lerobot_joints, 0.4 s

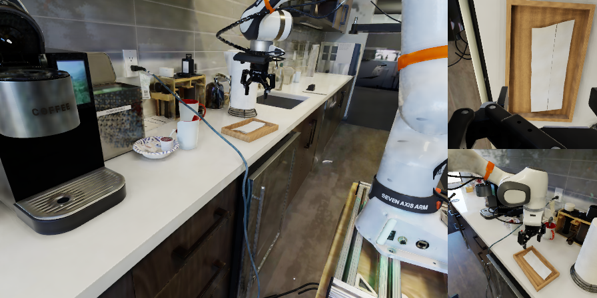R joints -3 14 -28 -109 9 124 58, 533 -300 162, 1 0 -100, 100 -9 0, 88. Camera 86 638 375, 48 -77 -41, -83 -55 6
{"j1.pos": -3.4, "j2.pos": 14.1, "j3.pos": -27.8, "j4.pos": -109.4, "j5.pos": 8.6, "j6.pos": 123.8, "j7.pos": 58.5, "grip.pos": 100}

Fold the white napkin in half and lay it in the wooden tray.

{"j1.pos": -3.5, "j2.pos": 14.9, "j3.pos": -28.0, "j4.pos": -108.1, "j5.pos": 8.4, "j6.pos": 123.0, "j7.pos": 58.7, "grip.pos": 100}
